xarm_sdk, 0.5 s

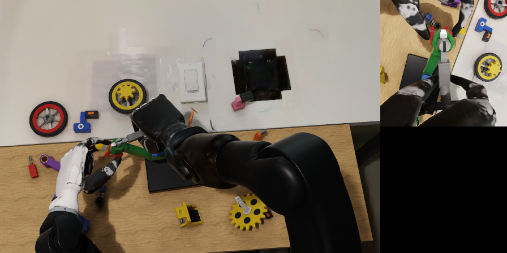R 472 83 208, 7 32 -95, 94 30 17, 13, tips 14 92 167, 13 124 187, 6 91 124, -8 97 116, -31 110 118. L 453 138 185, 40 -82 -42, 91 41 6, 32, tips -12 95 163, -12 149 170, -3 110 116, 11 112 111, 35 114 109. Camera 139 15 1118, 35 -4 -94, -12 -99 0
right.set_servo_cartesian([472.0, 82.9, 208.3, 170.0, -16.0, 110.7])
right.set_gripper_position(117)
right.move_thumb(14.4, 91.8, 167.4)
right.move_index(13.4, 124.4, 187.1)
right.move_middle(6.2, 91.4, 123.9)
right.move_ring(-8.5, 96.9, 116.3)
right.move_little(-30.5, 110.3, 118.3)
left.set_servo_cartesian([453.2, 138.0, 184.6, 171.3, 64.8, 106.3])
left.set_gripper_position(282)
left.move_thumb(-11.5, 94.7, 163.3)
left.move_index(-12.3, 149.0, 170.0)
left.move_middle(-3.3, 110.4, 115.7)
left.move_ring(10.9, 112.1, 111.1)
left.move_little(34.5, 113.6, 109.3)

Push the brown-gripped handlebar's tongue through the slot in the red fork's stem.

right.set_servo_cartesian([464.7, 98.4, 213.0, 169.6, -15.8, 111.5])
right.set_gripper_position(0)
right.move_thumb(14.6, 91.4, 167.6)
right.move_index(13.4, 123.7, 186.9)
left.set_servo_cartesian([453.2, 138.0, 184.6, 171.5, 64.7, 106.6])
left.set_gripper_position(0)
left.move_thumb(-12.3, 94.1, 163.4)
left.move_index(-12.2, 148.3, 169.9)
